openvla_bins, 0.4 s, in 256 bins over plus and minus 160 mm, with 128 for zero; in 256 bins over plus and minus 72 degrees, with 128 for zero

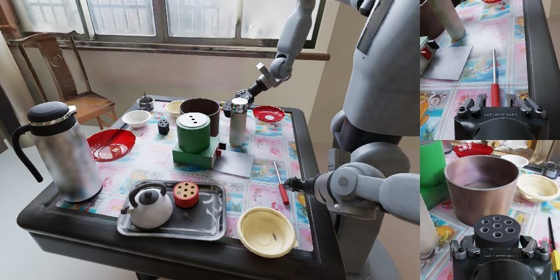R 102 -148 1131, -76 60 23, -25 -60 76, 80. L 255 150 747, -14 18 97, 96 25 9, 38. Camera 599, 0 -82 -57

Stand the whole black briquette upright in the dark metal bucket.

128 153 134 118 118 154 97 128 128 128 128 128 128 91
